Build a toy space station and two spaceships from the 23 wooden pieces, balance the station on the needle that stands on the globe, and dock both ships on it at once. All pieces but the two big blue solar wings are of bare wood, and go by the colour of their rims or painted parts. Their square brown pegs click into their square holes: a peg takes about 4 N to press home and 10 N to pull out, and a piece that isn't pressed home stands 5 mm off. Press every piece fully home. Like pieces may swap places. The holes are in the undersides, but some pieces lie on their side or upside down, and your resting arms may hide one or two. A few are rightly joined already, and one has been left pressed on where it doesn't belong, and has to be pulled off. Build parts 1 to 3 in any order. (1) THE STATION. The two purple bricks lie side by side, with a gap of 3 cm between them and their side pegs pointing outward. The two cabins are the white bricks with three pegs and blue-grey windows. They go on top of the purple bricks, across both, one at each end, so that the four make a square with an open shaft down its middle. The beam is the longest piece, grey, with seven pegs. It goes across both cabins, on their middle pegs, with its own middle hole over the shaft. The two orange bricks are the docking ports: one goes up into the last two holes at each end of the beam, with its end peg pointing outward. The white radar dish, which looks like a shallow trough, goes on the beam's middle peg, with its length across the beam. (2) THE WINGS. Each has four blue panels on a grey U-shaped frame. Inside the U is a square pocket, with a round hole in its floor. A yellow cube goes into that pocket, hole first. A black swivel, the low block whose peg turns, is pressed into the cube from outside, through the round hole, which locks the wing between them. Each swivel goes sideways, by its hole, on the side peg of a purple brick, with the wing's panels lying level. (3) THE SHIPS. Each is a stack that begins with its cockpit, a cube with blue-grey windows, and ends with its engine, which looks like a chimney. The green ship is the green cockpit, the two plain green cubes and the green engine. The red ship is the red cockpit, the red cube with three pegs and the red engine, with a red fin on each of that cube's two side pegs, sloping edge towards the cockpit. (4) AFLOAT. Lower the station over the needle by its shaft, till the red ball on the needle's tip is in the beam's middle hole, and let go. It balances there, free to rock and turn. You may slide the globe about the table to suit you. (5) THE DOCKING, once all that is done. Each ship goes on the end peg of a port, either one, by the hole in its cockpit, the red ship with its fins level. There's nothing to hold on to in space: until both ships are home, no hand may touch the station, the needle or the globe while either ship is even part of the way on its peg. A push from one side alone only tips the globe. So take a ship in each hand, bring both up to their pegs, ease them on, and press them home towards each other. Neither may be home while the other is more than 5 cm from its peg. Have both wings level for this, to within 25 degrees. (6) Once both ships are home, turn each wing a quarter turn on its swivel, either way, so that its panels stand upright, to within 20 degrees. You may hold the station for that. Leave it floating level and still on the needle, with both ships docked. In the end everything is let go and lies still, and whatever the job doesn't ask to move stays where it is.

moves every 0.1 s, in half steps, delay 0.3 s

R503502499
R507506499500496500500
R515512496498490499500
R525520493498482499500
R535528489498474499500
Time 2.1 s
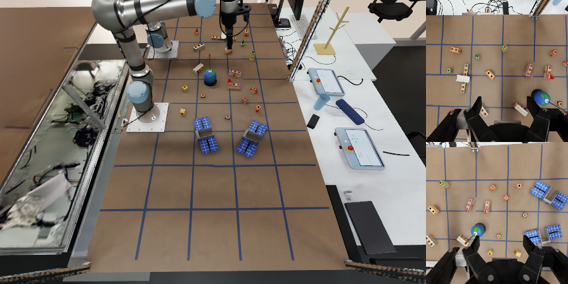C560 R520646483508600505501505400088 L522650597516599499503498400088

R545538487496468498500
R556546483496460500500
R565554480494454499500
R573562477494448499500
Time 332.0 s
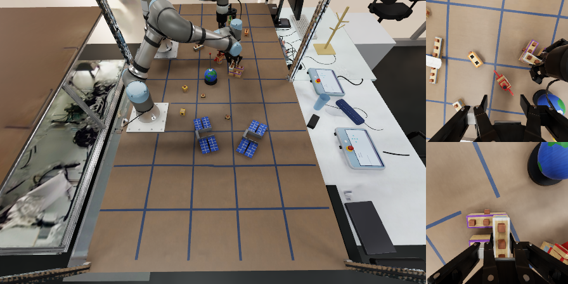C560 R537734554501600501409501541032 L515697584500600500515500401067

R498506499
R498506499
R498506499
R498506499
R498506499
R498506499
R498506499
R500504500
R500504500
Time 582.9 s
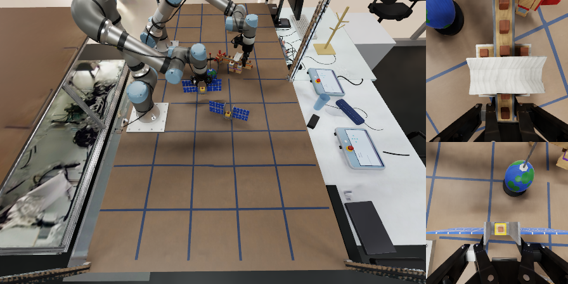C560 R480715482499597526600500506063 L559725544499600500539500592033

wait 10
R500476500
R500432500
R500408500
R500418500
R500440500
R500466500
R500482500
R500490500
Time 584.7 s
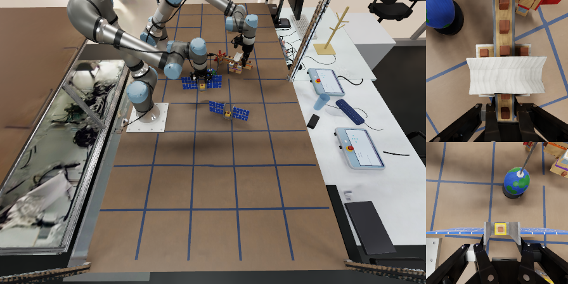C560 R480707481499597526600500506063 L559725544499600500539500592033

R500494500
hold
hold
hold
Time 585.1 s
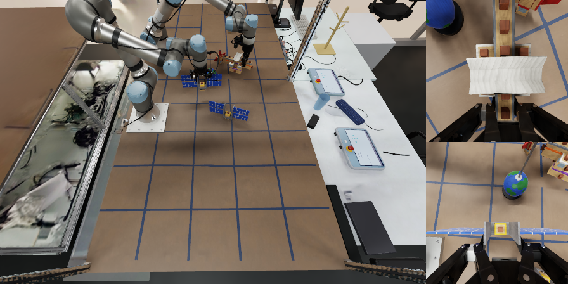C560 R480704481499597526600500506063 L559725544499600500539500592033

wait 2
L500462500
L500424500
L501386498
L503358499
L501346498
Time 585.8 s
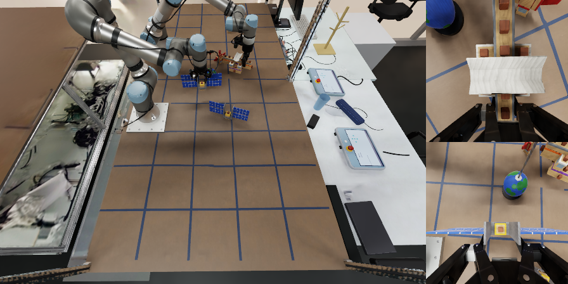C560 R480704481499597526600500506063 L558724544499600500539500592033

L501340498
L500338500
L500336500
L500336500
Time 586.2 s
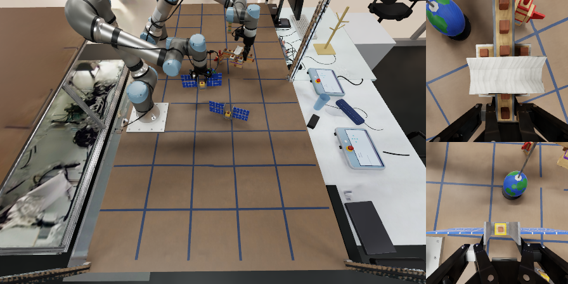C560 R480704481499597526600499506063 L559709544499600500539500592033

L500336500
L500336500
L500336500
L500374500
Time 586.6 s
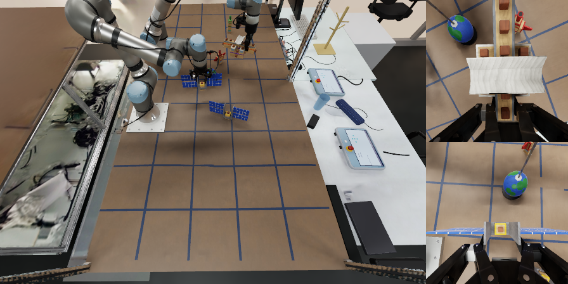C560 R480704481499597526600500506063 L559690544499600500539500592033

L500412500
L500450500
L500476500
L500490500
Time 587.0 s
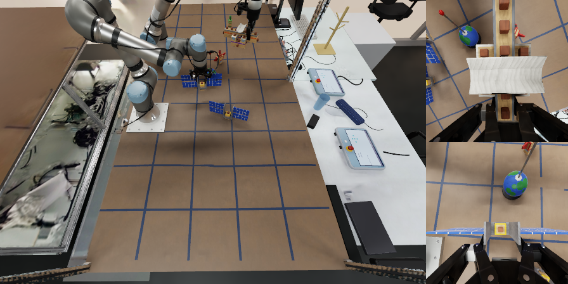C560 R480704481499597526600500506063 L559672544499600500539500592033

L500496500
hold
hold
hold
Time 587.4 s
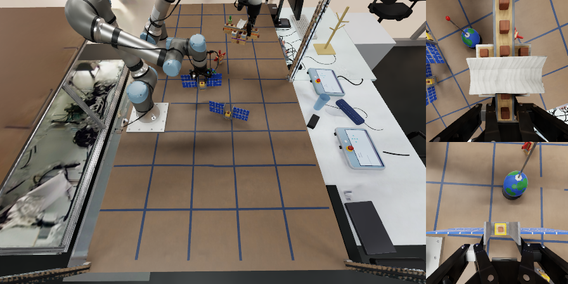C560 R480704481499597526600500506063 L559667544499600500539500592033

hold
L492500494500498500490
L465496476500492500490
L426494450500484500490
L378486425499474497490
L328484403499464497490
L285488393501458498490
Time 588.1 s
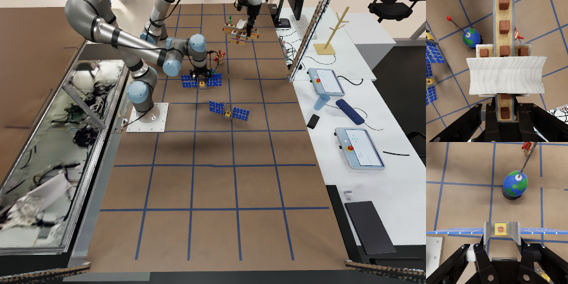C560 R480704481499597526600500506063 L557668543499600500538500593033

L250492393500452500490
L299496421500462500490
L286502431500460500490
L278510443500460500490
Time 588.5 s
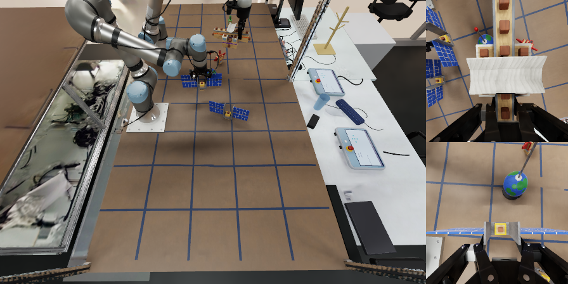C560 R480704481499597526600500506063 L539666532499600500525500597033

L266516451501458498490
L270520463501458498490
L296522477501462498490
L344520489500472500490
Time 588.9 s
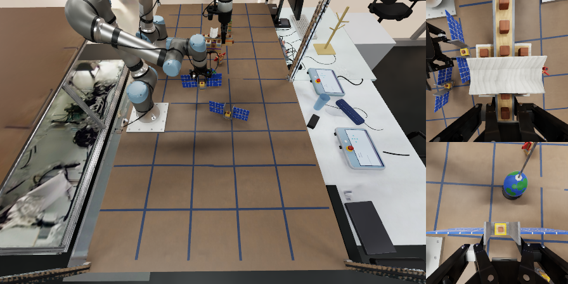C560 R480704481499597526600500506063 L513666523499600500508500600033

L398514495500482500490
L439508500500490500490
L468504499
L485500500
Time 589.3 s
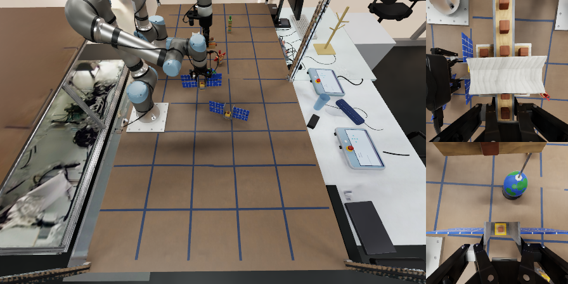C560 R480704481499597526600500506063 L488669519500600500492500600033

L491500500
L496498500
hold
hold
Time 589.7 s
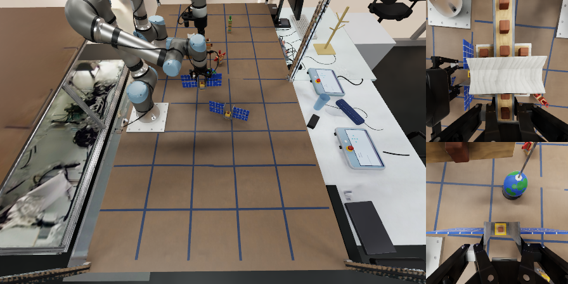C560 R480704481499597526600500506063 L483670519500600500489500599033

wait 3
R501498498499502502490
R504492495499508506490
R509480489501516513490
R516468483501526522490
R522454475503534532490
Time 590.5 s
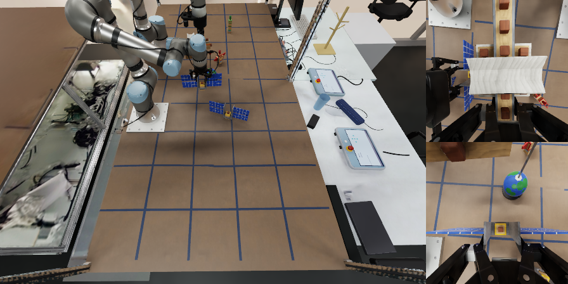C560 R480704481499597526600500505063 L482670519500600500489500599033

R527438468505544539490
R529422463503552547490
R530408456503560554490
R528394451502566560490
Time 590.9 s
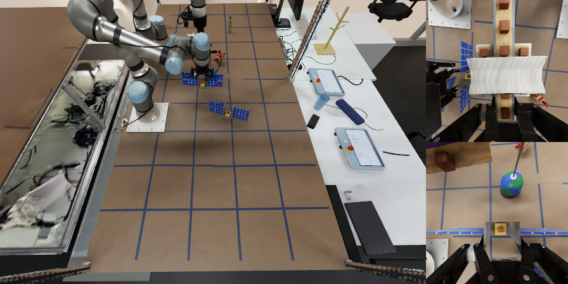C560 R482700480494596527600508496063 L482670519500600500489500599033

R525382448500570565490
R521370446500572570490
R518362444499574572490
R512356446497572573490
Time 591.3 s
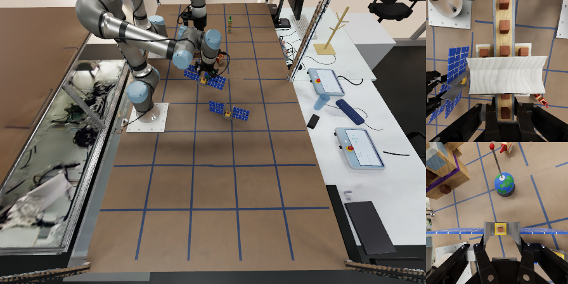C560 R485690475480593531592529473063 L482669519500600500489500599033

R510354448497570573490
R506354450495566572490
R503360453494562569490
R501368459494556565490
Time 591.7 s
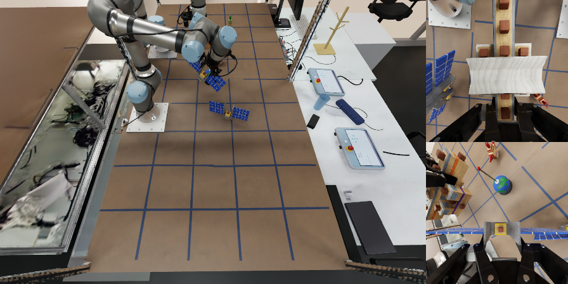C560 R488673468465585540568552448063 L482670519500600500489500599033

R499380462494550559490
R498394469495542552490
R498414475497534542490
R497438481497524531490
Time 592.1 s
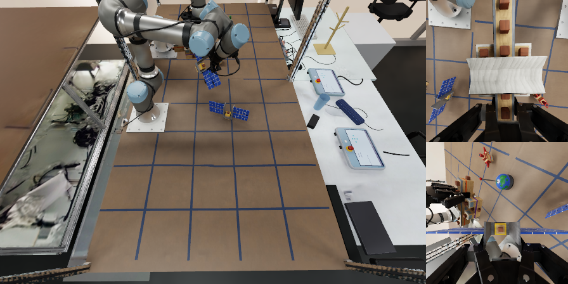C560 R488656462454574549534566433063 L482670519500600500489500599033

R498460488499514522490
R499478493499508513490
R500490496499504506490
R501496498
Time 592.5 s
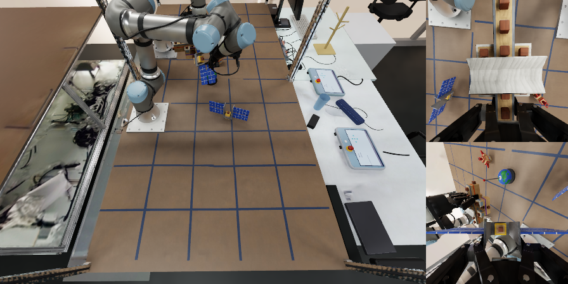C560 R488645459448566555511569428063 L482670519500600500489500599033

hold
hold
hold
hold
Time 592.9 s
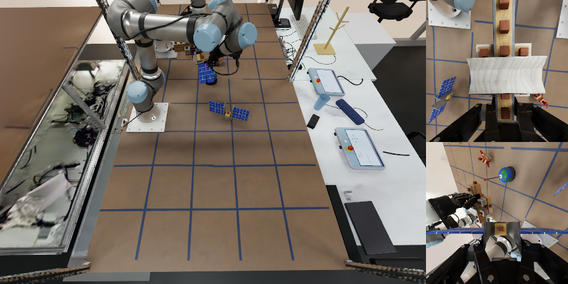C560 R488643459447564556507569428063 L482670519500600500489500599033

R497504501501504503490
R493510506499512508490
R484522511496528518490
R475534517494544528490
R465546526493560541490
R457558534492574553490
R451568542491586566490
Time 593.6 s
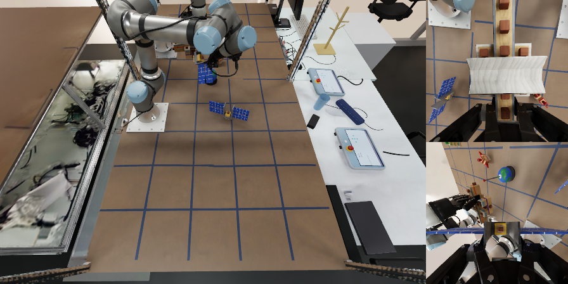C560 R487644459448562558500568427063 L482670519500600500489500599033

R446576549493592576490
R446582555495596583490
R447584557497598588490
R449584561499594591490
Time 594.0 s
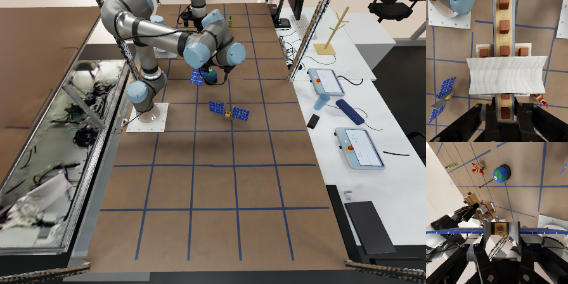C560 R482650463455554571465562430063 L482670519500600500489500599033

R456582561502588590490
R462578558506580586490
R468570554508570576490
R475558543508556562490
